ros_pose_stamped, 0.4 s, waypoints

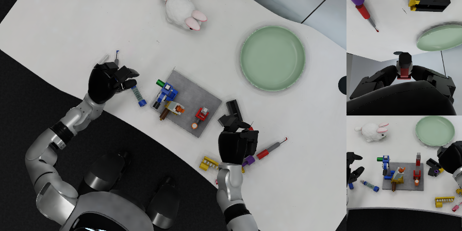R 388 -184 159, 72 -41 -56, 53 84 6, 20, tips -10 60 133, -10 90 131, -47 33 64. L 359 165 149, 72 -55 -41, 48 -3 88, 30, tips 6 62 125, 8 99 131, 44 39 55. Camera 242 -26 1392, 6 4 -100, 50 -87 0
right_pose: {position: {x: 0.3881, y: -0.1839, z: 0.1587}, orientation: {x: 0.258, y: 0.844, z: -0.104, w: 0.458}}
right_gripper: {position: 0.0204}
right_thumb: {thumb_x: -0.0097, thumb_y: 0.0604, thumb_z: 0.1333}
right_index: {index_x: -0.0103, index_y: 0.0898, index_z: 0.1311}
right_middle: {middle_x: -0.0467, middle_y: 0.0327, middle_z: 0.0642}
left_pose: {position: {x: 0.3589, y: 0.1651, z: 0.1494}, orientation: {x: 0.697, y: 0.471, z: 0.171, w: 0.513}}
left_gripper: {position: 0.0295}
left_thumb: {thumb_x: 0.0060, thumb_y: 0.0619, thumb_z: 0.1248}
left_index: {index_x: 0.0079, index_y: 0.0994, index_z: 0.1314}
left_middle: {middle_x: 0.0440, middle_y: 0.0386, middle_z: 0.0549}

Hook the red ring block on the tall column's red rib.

right_pose: {position: {x: 0.3302, y: -0.1010, z: 0.2377}, orientation: {x: 0.061, y: 0.807, z: -0.030, w: 0.586}}
right_gripper: {position: 0.0000}
left_pose: {position: {x: 0.3589, y: 0.1649, z: 0.1494}, orientation: {x: 0.697, y: 0.471, z: 0.171, w: 0.513}}
left_gripper: {position: 0.0337}
left_thumb: {thumb_x: 0.0059, thumb_y: 0.0622, thumb_z: 0.1248}
left_index: {index_x: 0.0077, index_y: 0.0986, index_z: 0.1312}
